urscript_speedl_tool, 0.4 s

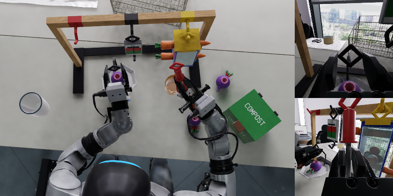R 86 719 239, -62 -24 75, 78 -8 62, 8. L -99 779 291, -17 -9 98, 99 -3 16, 37. Camera 927, 0 97 25, 100 0 0

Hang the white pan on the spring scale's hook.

speedl(in_tool([0.000, 0.000, 0.000, 0.00, 0.00, 0.00]), a=5) # right
rq_move(255) # right
speedl(in_tool([0.016, 0.064, -0.011, -0.13, -0.11, 0.03]), a=5) # left
rq_move(255) # left
